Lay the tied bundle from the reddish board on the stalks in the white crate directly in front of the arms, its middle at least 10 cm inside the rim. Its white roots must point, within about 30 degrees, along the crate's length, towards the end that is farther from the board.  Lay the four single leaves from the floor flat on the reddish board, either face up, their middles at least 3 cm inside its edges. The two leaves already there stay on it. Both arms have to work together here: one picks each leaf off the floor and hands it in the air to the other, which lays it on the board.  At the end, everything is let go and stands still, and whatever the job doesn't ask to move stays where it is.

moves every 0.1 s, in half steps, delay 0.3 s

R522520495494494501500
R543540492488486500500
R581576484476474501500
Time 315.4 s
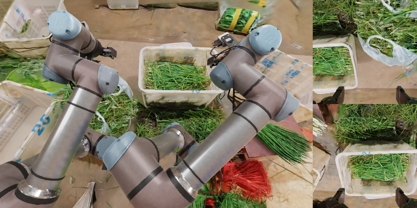C562 R576644375504588548400501506088 L441644387504587549400500509087

R612606478466466500500
R638632472459458497500
R655648468453452496500
R665658465453448494500
R671666462451448492500
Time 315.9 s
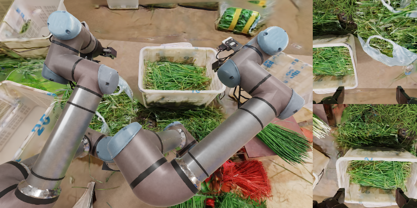C562 R586653374499592538400502495088 L441644387504587549400500509087

R672668460452448488500
R674672460452448486500
R672672460454448484500
R672674460455448482500
R670676460457450479500
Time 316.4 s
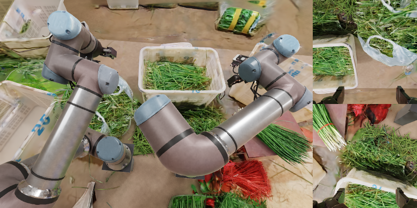C562 R611677369497599514405502469088 L441644387504587549400500509087

R668678460459452479500
R664680459461454477500
R662682459463454477500
R654686458467458476500
R648688457469460476500
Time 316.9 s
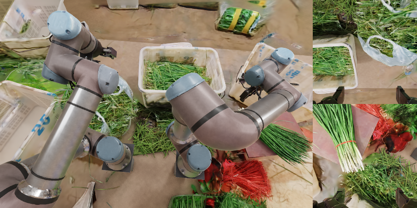C562 R637703363507599492417501445088 L441644387504587549400500509087

R626672458475468481500
R604654461482474484500
R575624468487484490500
R551600473493490493500
R532568482496494497500
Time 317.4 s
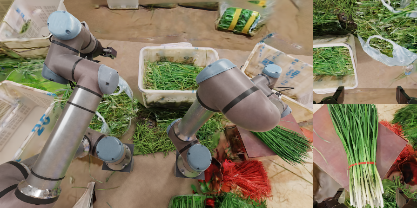C562 R659730357522595479430500429088 L441644387504587549400500509087

R519542488
R509524493
R503512496
R502506498
hold
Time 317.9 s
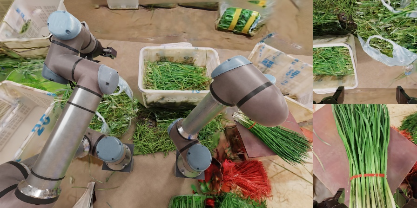C562 R666742354525594477433500426088 L441644387504587549400500509087

hold
hold
hold
hold
R507518495500496500500
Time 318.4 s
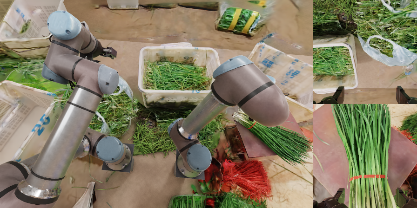C562 R666743354525594477433500425088 L441644387504587549400500509087

R515538488500492500500
R522560483500492500500
R524578479500492500500
R525586479
R525592479
R524584481
R522576483
R516562486
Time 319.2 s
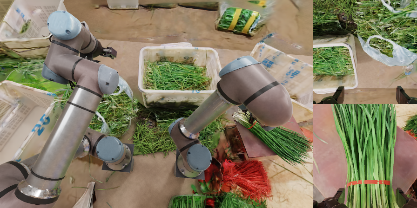C562 R669753351526594478436500423088 L441644387504587549400500509087

R513550488
R509534493500500500460
R505520495500500500460
R502508498500500500460
hold
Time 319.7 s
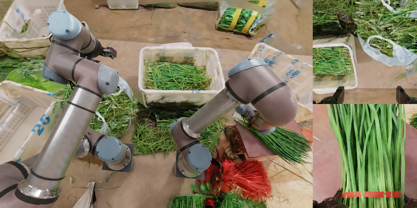C562 R672763349526594478436500423088 L441644387504587549400500509087

R496494501500500500460
R490488503500500500460
R490488503500500500460
R490490503500500500460
R494492503
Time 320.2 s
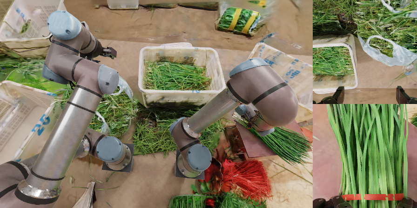C562 R672763349526594478436500423074 L441644387504587549400500509087

R496494502
R500496502
R500496502
hold
hold
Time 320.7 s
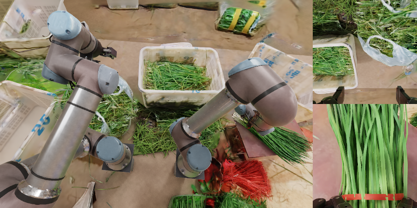C562 R671762349526594478436500423074 L441644387504587549400500509087

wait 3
R502484500498500496490 L489518491498484500460
R502468500493500491490 L478536483498470500460
R498436502488500485490 L457568465494444501460
R496410502483500480490 L441594451492422499490
R476382517483498480490 L425618437492404499460
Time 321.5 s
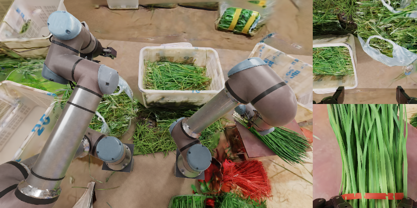C562 R671761349527594478437500423074 L440644386503587549400500506087

R460362531486496482490 L416632428492392497460
R421370560488492487490 L409642421492386497470
R390384587493488491490 L407648415491382495470
R363414608495484495490 L406652409491380495483
R344440623498482496490 L405654405491378493500
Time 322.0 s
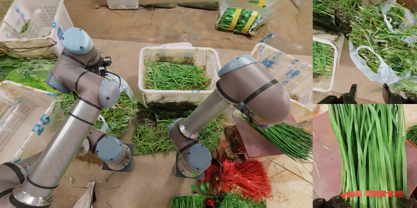C562 R668745352536589471437500422074 L430660378483589541408500462033

R333464630498482498490 L404658399493378491500
R328478635500482500490 L404660393493378491500
R326488637500482500490 L405664387495378489500
R326492639500480500490 L404668381495378489500
R326494639500480500490 L405672373498378488500
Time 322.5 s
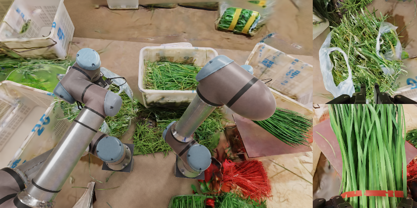C562 R646735370540588473444500417074 L416683365467592521448500415016

R324498639500480500490 L406674367498378488500
R324500639498480500490 L408678361500380488500
R324502639498480500490 L409678354502382488500
R324502641498482500490 L414678350504386487500
R324502641500482500490 L416678347506388487500
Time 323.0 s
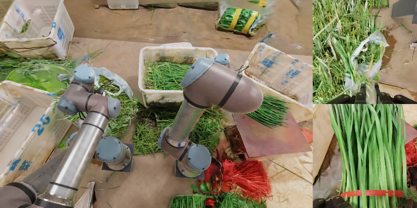C562 R620734391543588478453500412074 L402709346467594497508500400016

R324502641500482500490 L421678343508392487500
R324502639500480500490 L425678342509396489500
R322502640500480500490 L431680339511398489500
R322502640498480500490 L435680341511402491500
R322502640498480500490 L444684342513404492500
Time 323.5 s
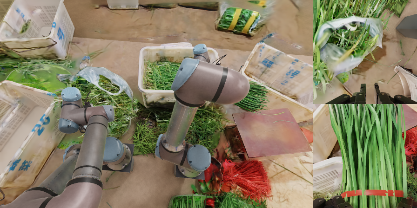C562 R594734412545588482462500407074 L388735325479596484562500422016

R322502642498480500490 L448686343513406492500
R322502642500480500490 L457694350515410494500
R322504642500480500490 L464700357515412494500
R322508640500482500490 L471710371518416496500
R322510640500482500490 L479718384520420497500
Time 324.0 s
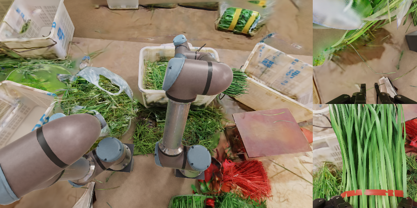C562 R568734434546588487472500404074 L378763302493598483592500461016

R324520639498482500490 L488728403520426499500
R324530637498480500490 L494736418520430501500
R337562630501482504490 L500742437518438502500
R348592618503482508490 L504746451516444502500
R381632594508484513490 L508732465514456502500
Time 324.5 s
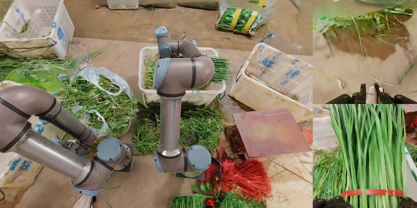C562 R542735455547588492482500402074 L374795285500600491600500502016

R410664570512486517490 L509718475512466502500
R441668546514488518490 L508680485508478501500
R463662529515490520490 L507646491506486501500
R479636513512492517490 L505608495502492502500
R491610505510494515490 L504580498
